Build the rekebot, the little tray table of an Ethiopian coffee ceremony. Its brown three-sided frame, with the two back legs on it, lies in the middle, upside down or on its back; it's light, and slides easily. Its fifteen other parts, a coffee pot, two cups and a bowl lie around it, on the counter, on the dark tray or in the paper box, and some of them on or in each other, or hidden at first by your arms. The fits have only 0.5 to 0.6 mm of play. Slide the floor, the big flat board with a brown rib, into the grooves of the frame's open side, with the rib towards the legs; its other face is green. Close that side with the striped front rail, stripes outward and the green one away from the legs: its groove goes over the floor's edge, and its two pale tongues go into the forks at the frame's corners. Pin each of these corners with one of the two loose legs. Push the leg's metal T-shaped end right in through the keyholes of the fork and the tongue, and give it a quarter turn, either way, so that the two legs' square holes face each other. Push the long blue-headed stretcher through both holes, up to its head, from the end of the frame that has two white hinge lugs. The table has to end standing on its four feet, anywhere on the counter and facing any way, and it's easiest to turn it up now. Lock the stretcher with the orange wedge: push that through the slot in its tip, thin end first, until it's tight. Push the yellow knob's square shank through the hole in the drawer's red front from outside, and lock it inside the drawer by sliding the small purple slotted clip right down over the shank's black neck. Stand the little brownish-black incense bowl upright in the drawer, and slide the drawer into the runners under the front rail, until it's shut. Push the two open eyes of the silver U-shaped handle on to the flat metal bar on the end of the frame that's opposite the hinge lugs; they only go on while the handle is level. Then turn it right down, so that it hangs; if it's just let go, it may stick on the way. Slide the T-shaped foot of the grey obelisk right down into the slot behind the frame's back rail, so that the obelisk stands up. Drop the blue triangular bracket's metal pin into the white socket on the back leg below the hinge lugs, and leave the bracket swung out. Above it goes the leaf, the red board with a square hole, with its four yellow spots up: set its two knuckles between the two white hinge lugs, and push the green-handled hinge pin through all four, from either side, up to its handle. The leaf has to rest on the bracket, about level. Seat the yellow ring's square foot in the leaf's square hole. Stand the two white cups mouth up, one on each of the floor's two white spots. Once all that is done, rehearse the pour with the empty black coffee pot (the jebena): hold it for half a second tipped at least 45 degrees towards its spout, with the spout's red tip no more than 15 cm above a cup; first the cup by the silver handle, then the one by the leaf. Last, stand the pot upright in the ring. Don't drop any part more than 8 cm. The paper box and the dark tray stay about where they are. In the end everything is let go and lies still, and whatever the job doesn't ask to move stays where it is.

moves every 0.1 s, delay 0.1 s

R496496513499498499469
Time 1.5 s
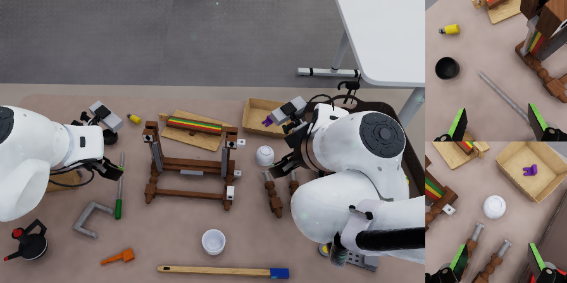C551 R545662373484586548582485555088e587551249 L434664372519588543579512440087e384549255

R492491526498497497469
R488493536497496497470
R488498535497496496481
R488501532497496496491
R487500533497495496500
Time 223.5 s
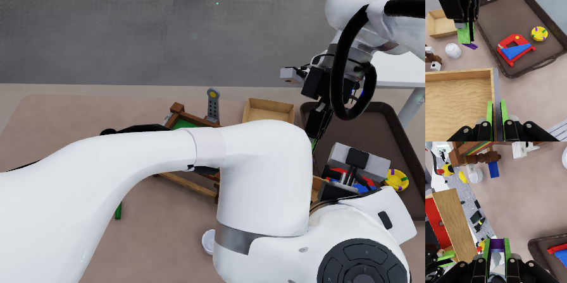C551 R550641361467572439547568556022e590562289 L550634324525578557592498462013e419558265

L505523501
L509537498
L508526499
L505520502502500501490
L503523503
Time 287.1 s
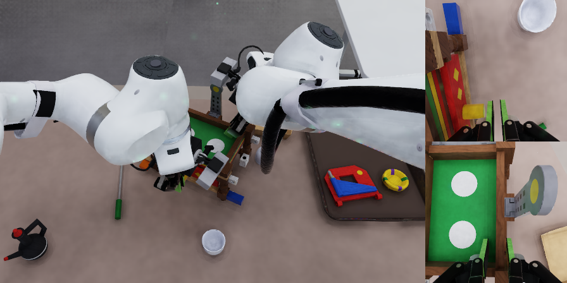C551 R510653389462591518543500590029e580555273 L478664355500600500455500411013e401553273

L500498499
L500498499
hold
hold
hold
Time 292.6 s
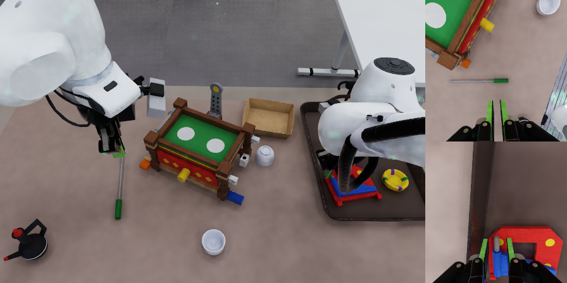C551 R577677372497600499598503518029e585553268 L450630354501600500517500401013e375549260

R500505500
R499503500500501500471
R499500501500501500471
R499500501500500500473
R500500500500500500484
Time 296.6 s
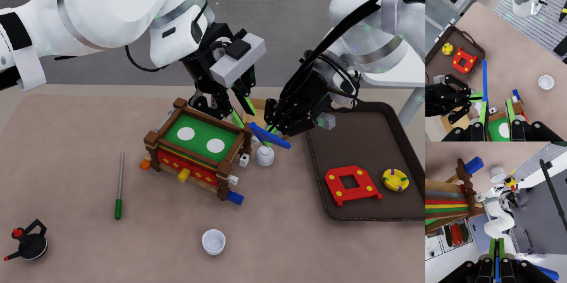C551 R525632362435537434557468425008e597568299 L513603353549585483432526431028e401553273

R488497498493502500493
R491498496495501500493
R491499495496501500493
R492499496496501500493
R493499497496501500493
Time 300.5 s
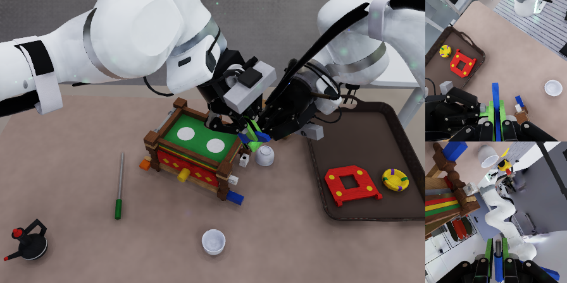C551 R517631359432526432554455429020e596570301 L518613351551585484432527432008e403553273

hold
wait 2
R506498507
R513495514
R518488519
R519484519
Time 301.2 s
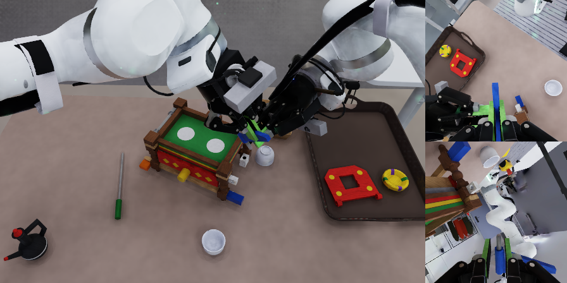C551 R520629362431527432553455428023e597571302 L518613351550585484432527432008e403553273

R522486513506497501500
R527490508514496501500
R528495501517495500500
R525497497518494500500
R522501495518493501500
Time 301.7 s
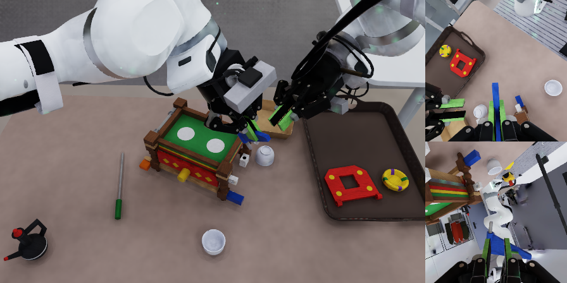C551 R533623367435539435558471424023e599570300 L518613351550585484432527432008e403553273

R523503496518494501500
R524502495517493500500
R523501494517492499500
R519501495516492499500 L501499485500498503492
R519502496514493500500 L502498470500496507491
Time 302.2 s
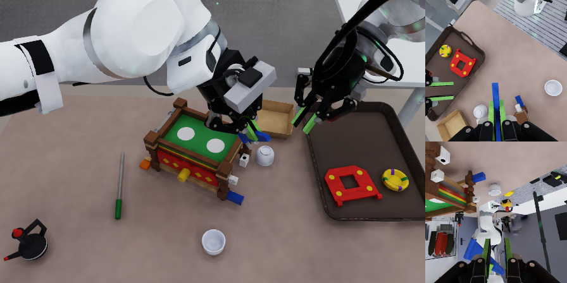C551 R544623365443559443569496427023e596562289 L518613351550585484432527431008e403553273

R515502497510495500500 L502497468500496507491
R515503497511494499500 L504507476501494509491
R518502497513491499500 L507519480501493512491
R514500496510494498500 L510515481501495510491
R514500497510494499500 L510517498501494510491
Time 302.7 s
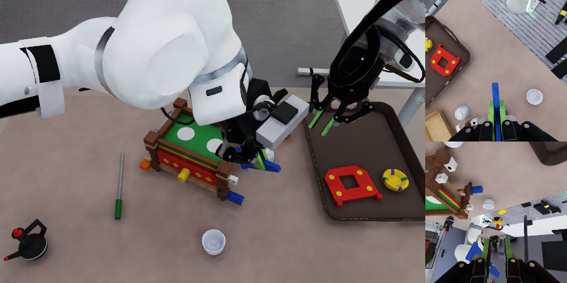C551 R552624363451572451577510438023e593558280 L521616336537592488435516425008e402552270

R518503498512491499500 L506525513501491513491
R516502497509493498500 L509522509502494510491
R512500496508494498500 L512517512502496507491
R513502498509493498500 L503516521501494507491
R516501497510493498500 L505523528502494509491
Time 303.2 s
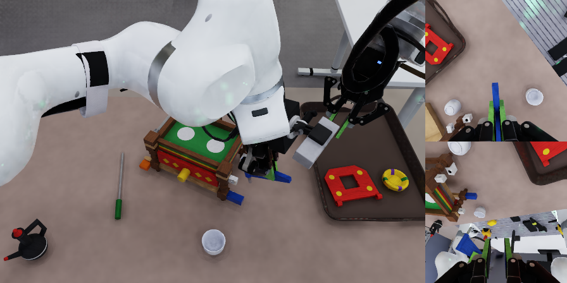C551 R560624362459581459585518451023e589555272 L525627340522597493442507419008e414557272

R515500496509492498500 L510524527502495508491
R515502497509492497500 L507518527502496507491
R516502498509492497500 L503515531501496506491
R516501497510491497500 L504516531501496506491
R516501496509491497500 L506518530501497505491
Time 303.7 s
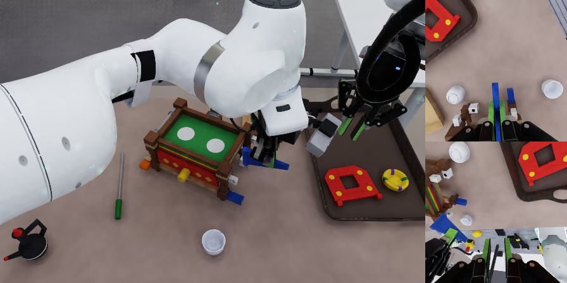C551 R567624360468590469592521468023e584553263 L528638355509600497449502414008e429568279

R516502497508491497500 L506516530501497504491
R517501497509490496500 L504516530501497504491
R519501497510489495500 L504518529501497504491
R514501496508492496500 L504514522501498502491
R516502496508491496500 L503514516500499501491
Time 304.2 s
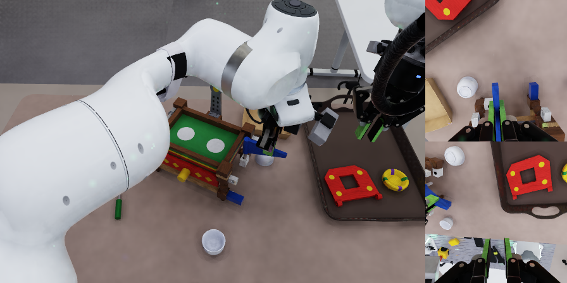C551 R576624359480596480598518489023e578552253 L531649370502600500453501412008e440582289

R520502498510488495500 L501514512500499501491
R514501497507492496500 L501511508
R511502496506492496500 L501504503
R514503499506490495500 L500496500
R517503498507492495500 L499497500
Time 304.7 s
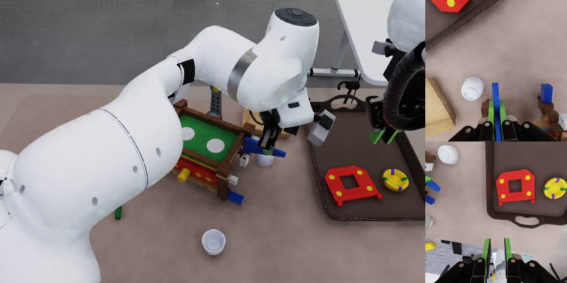C551 R583624358490599490599511508023e573553245 L532654374500600500454500411008e442588293

R509503496505494496500 L499501501
R507505498503495497500 L499501501
R507507499502496498500
R507505500502496498500
R506504499503496497500
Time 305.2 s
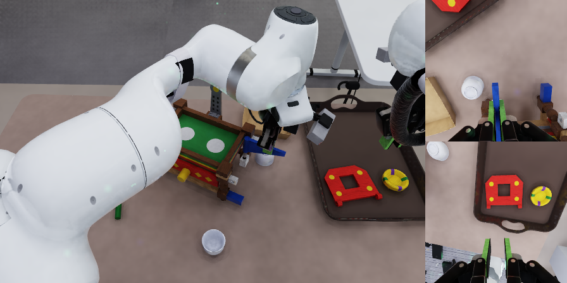C551 R589626357496600497598504519023e571554239 L532654374500600500454500411008e442588293

R505504498503496497500
R505505498502497498500
R503502499
hold
hold
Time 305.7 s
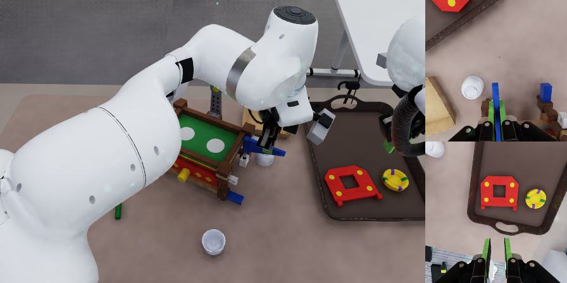C551 R590628356500600500597500524023e570555236 L532653374500600500454500411008e442588292

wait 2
L501502500500499501491
L501503500
L501505500
L500504501
L500504501
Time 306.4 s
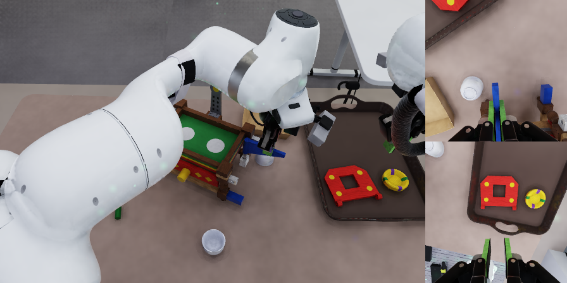C551 R591628356500600500597500524023e570554236 L532655374500600500455500411008e442589293

L500504500
L501505500
L500505500
L500503500
hold
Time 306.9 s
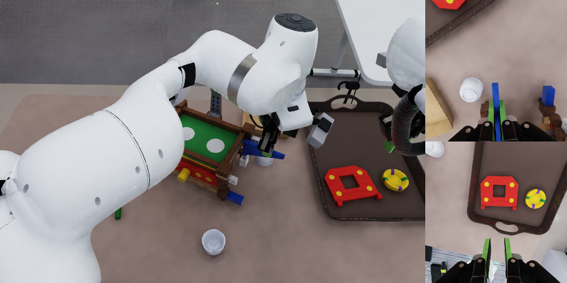C551 R590628356500600500597500524023e570554237 L532657374500600500455500411008e442589293

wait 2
L500503500
L500506500
L500509500500500501491
L500506500
L500505500
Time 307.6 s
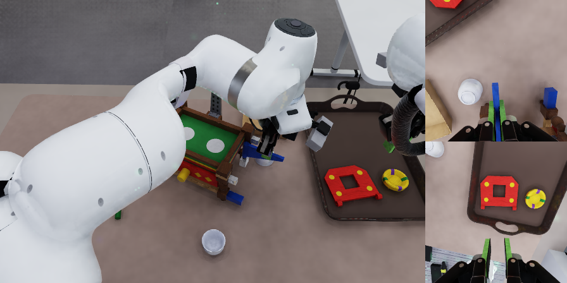C551 R591628356500600500597500524023e570554237 L532659374499600500455500411008e443589292

L500505500
L500508500
L500506500
L500503500
hold
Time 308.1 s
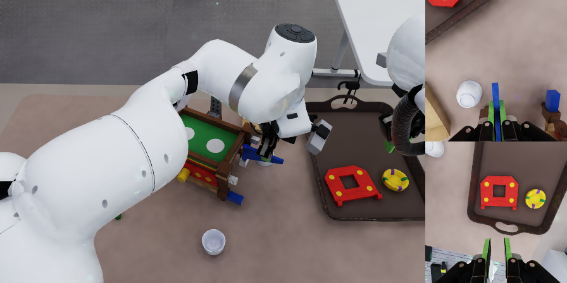C551 R591628356500600500597500524023e570554237 L532661374499600500455500411008e443589292

hold
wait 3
L500501500500499500516
L500501500500499500516
L500501500500500500516
L502498500500500500508
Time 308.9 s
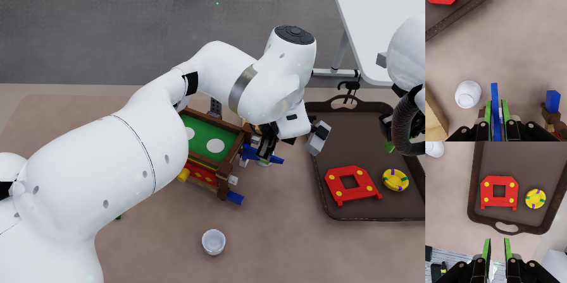C551 R591628356500600500597500524023e570554237 L531662374499600500456499410021e443590292

L501497500
hold
hold
hold
hold
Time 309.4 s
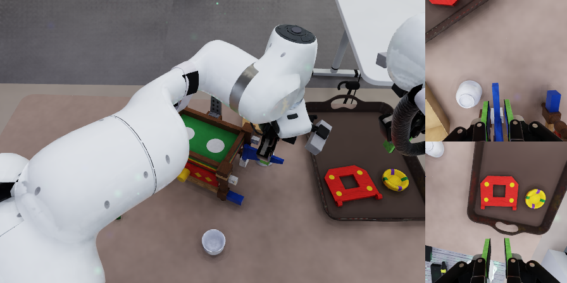C551 R591628356500600500597500524023e570554237 L532662374498600500456499410024e443590293

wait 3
L500494500
L500488500
L500482499
L499481499
R500498503500495499522 L493475498501496500509
R499495505500489498522 L486470496502491500509
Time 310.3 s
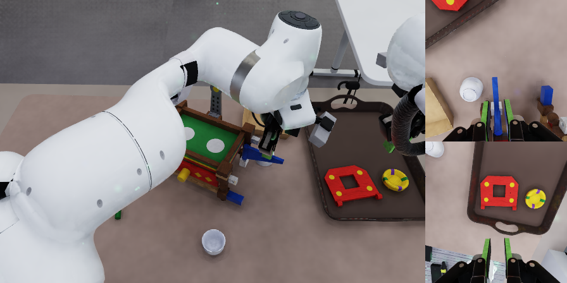C551 R591628356500600500597500526024e570554237 L532654374499600500457500410025e442589292

R498494506500489498520 L484471494502492501507
R498500505500488498511 L481477491503490501500
R499506506500485498500 L478481492504485501500
R499507506501489498500 L481485492503489500500
R499509507501488498500 L479485491503489499500
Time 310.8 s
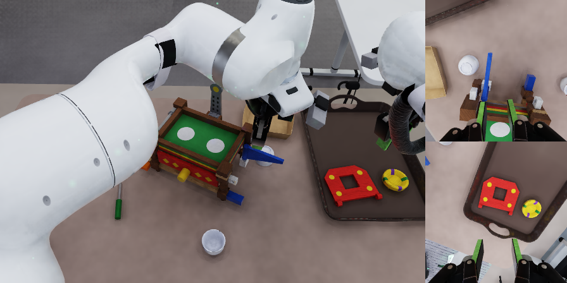C551 R590628359504600500588496547046e572554239 L523640371498600504476504403033e436576285

R498512507500483497500 L475489492504484499500
R497519509499481496500 L470491488505482499500
R498521511499481496500 L470491487505482499500
R498521510500481497500 L471500489505482499500
R498521509500482497500 L471504489505482499500
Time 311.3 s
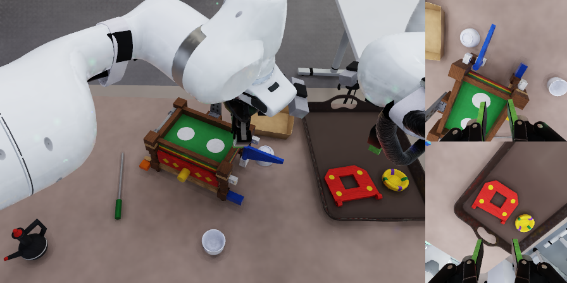C551 R588636364510600501568493573046e574553243 L510634367498599511507511401033e424563276

R499523508499482496500 L470507488505483498500
R498524509499481496500 L471508488505483498500
R498525510498481496500 L471513488504483497500
R498525510498482496500 L471514489505483497500
R497524510498482496500 L471516489505483497500
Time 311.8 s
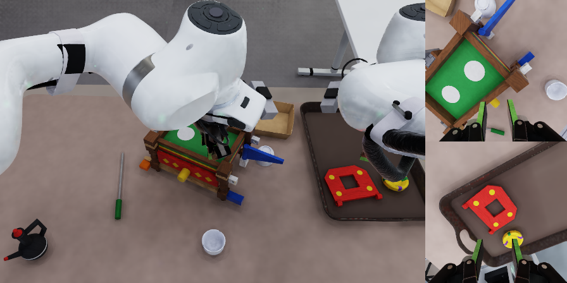C551 R587648368516599502538492592046e577552249 L495638362497598517541517410033e407554270

R498524510498482496500 L471517488505483497500
R499523508498482496500 L472519488505483496500
R498524509498481496500 L472520488505483496500
R498524510497482496500 L472520487505483496500
R499524510497482496500 L472520488505483496500
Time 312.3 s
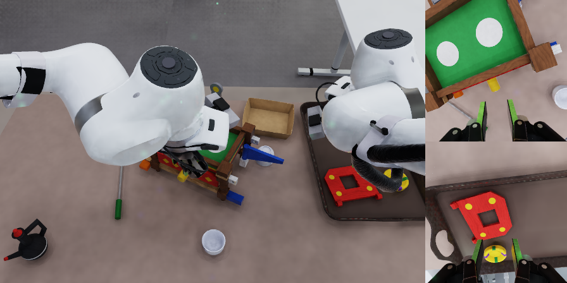C551 R586661373522597504503495600046e581552258 L480647356496597524569520431033e391550269

R501526510497484497500 L472520488505483495500
R503529508498487497500 L471521488505483495500
R502518504499494498500 L472520488505484495500
R501505502 L473520487505484494500
R501495500 L473518488505484494500
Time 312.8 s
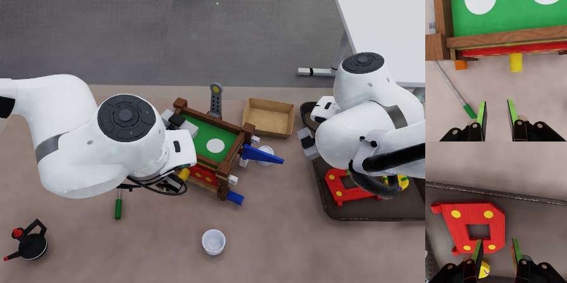C551 R586673376526597504482500598046e585554268 L465657351496595531590517459033e377550267

R500498498 L471517488505484494500
L472515488505484494500
L473515487506484494500
L485509491504492496500
L488508493503494497500
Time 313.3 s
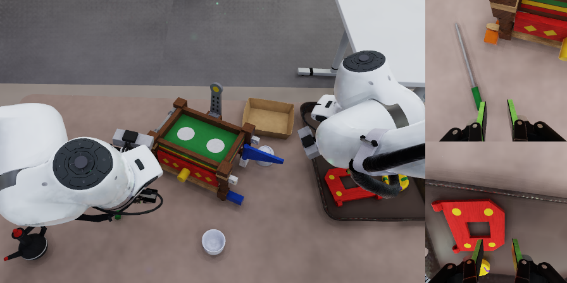C551 R586672376526596505482500598046e584553267 L451664347495593537599509489033e367551262

L486508495502490496500
L482511492503491496500
L490507493502496497500
L493506496502497498500
L494507498501496498500
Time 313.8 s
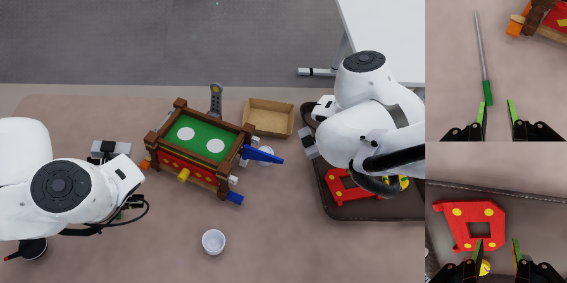C551 R586672376526596505482500598046e584553267 L444668345495591540600504504033e364551259

L494509498501497498500
L495508498501498498500
L496507498501498499500
L495507497501498499500
L496507498501498499500
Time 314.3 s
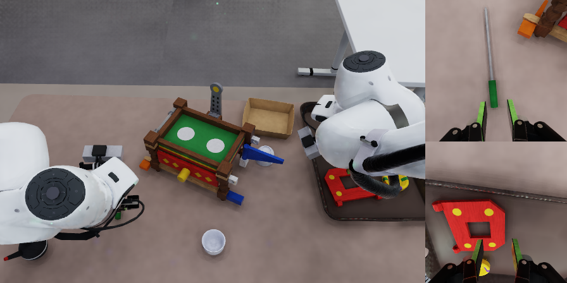C551 R586672376526596505482500598046e584553267 L441671345495591541600501509033e364551258

L497505498501498499500
L499503498
L501502498
L500502498
L500502498
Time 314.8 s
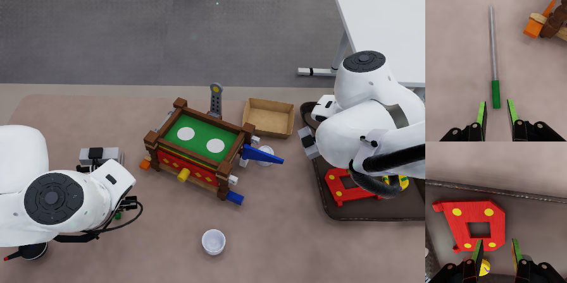C551 R586672376526596505482500598046e584553267 L440672345495590542599500512033e364551258

L501502498
hold
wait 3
R502507501 L499507503
R503513501 L499513506
R504516502 L499515507
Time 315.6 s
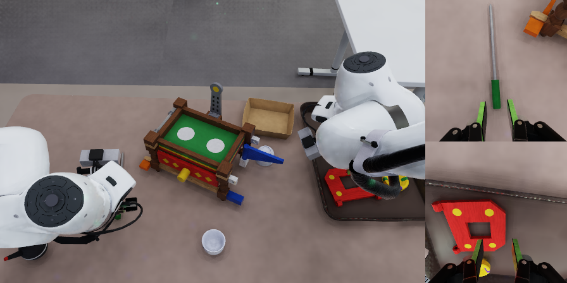C551 R587673376526597505482500598046e584553267 L440674345495590542599500512033e366551258

R503511503 L501509506
R502507503 L500505505
R501507502 L499506504
R502508502 L499507504
R502508502 L500506504
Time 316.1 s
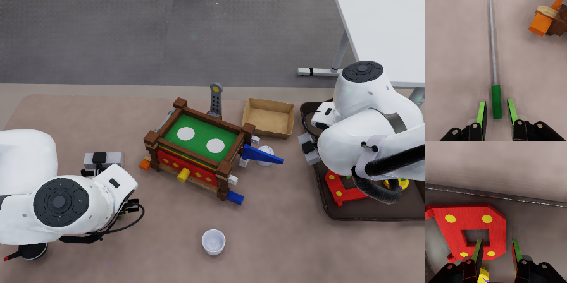C551 R588679376526597505482500598046e586554271 L440679347495591542599500512033e372550262

R502507502 L501505504
R501507501 L500505504
R501504501500500501460 L500503503500500500466
R501501501500500500460 L500500502500500500466
R500501501500499500460 L500499501500500500468
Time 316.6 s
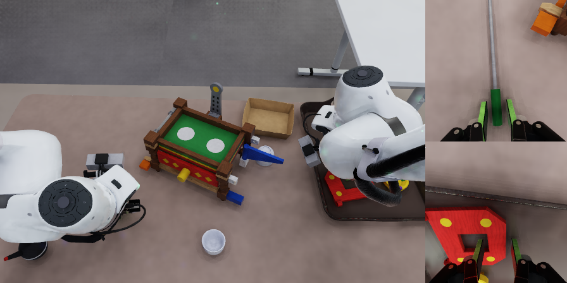C551 R589681377525597505482500598039e587555272 L440682348495591542599500512026e375549263

R500501500500500500467 L500499500500500500478
R500501500500500500475 L500499500500500500485
R500501500500500500475 L500499500500500500486
R500501500500500500475 L500499500500500500486
hold
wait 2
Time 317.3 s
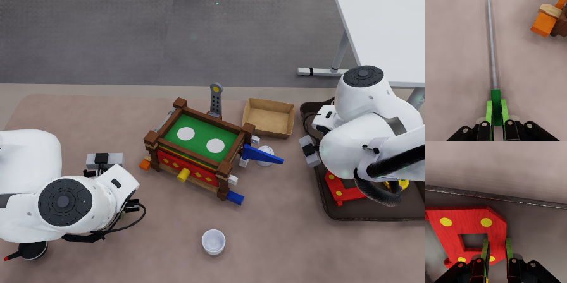C551 R589681377525597505482500598025e587555272 L440681348495590542599500512014e374550263

hold
R496487499499503502490 L502484498500501500490
R492472497499506504490 L504469496
R485459493497511506490 L507452492500503499490
R480458489496514508490 L509448489500504499490
R475465489495515509490 L513448486501505500490
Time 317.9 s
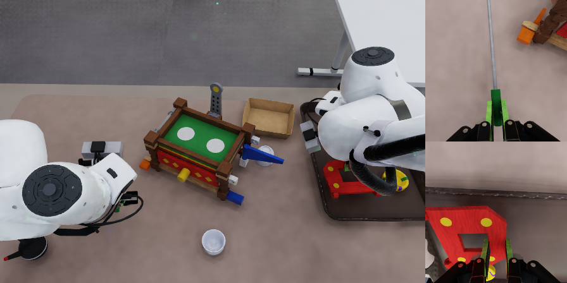C551 R584670375519598500494501600025e585553267 L442667347498590543600499508014e363551257

R476467491495515509490 L515448485501506501490
R476473489495513506490 L517459485501505500490
R478478490495510505490 L515468486501505499490
R479482490496509505490 L515473487501505500490
R486487494498506504490 L510481491501503500490
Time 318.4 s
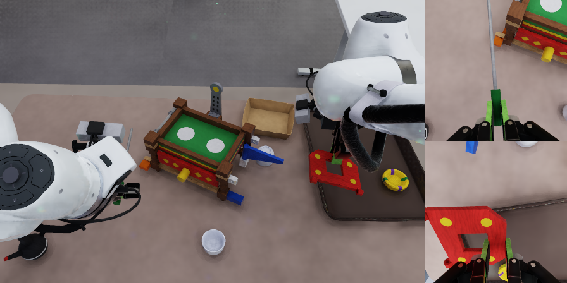C551 R573657370505599489518510598025e582553263 L450645339503589545600498497014e349556251

R485487493498505502490 L515488488502505500490
R480488490496507503490 L522495481502508499490
R475484490496508504490 L528493475503509499490
R486488494498505502490 L515495486502505499490
R495494497499515498490 L514505488502505499490
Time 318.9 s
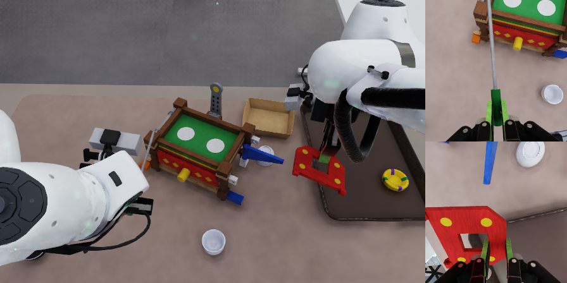C551 R563652367497599484530516594025e582553262 L460639330509588547599497485014e347557251

R499498498499528496490 L519513484502507499490
R499497499499531495490 L527516478504508499490
R498497499500520497490 L518510487503504500490
R498497500500520496490 L517510489503505500490
R499497499499528495490 L520513486503507499490
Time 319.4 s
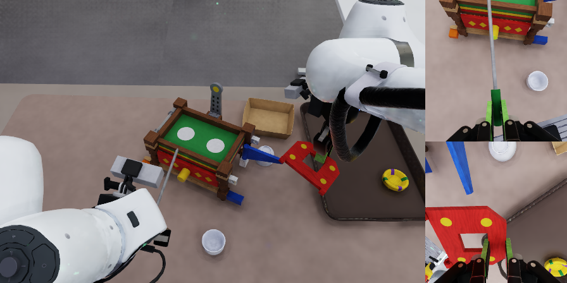C551 R563651367497599483568514572025e581553262 L469644321515586549597497474014e351555252

R499498499499531495490 L526519479504508499490
R499497500500520497490 L517514487503505500490
R499497500500523496490 L518508489504505499490
R498497499499534494490 L523507486504507499490
R498497499499531494490 L525511482504507499490
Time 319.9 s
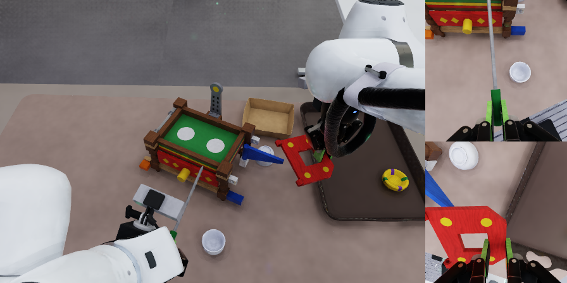C551 R563651367497599484598507520025e581553262 L480651312524582552592499460014e359552253

R499497500499537494490 L524508495503505500490
R500497500499547492490 L524501507503504499490
R486493494497531496490 L516500508
R470488489496513501490 L506502502
R475488490497505503490
